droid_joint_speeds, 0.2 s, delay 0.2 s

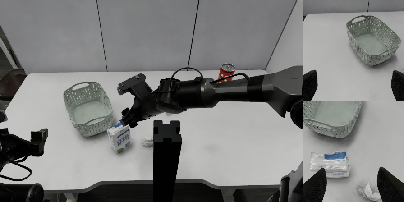R joints 62 100 -66 -30 26 40, 256 65 171, 48 44 -76, 69 -72 1, 58. L joints 0 0 -25 1 58 1, 120 310 244, 85 2 -52, 1 -100 -2, 87. Camera -193 8 657, 72 0 -70, 1 -100 0

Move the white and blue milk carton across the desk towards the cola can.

[0.09, 0.01, -0.02, -0.06, 0.06, 0.10, 0.02, 0.00, 0.00, 0.00, 0.00, 0.00, 0.00, 0.14]
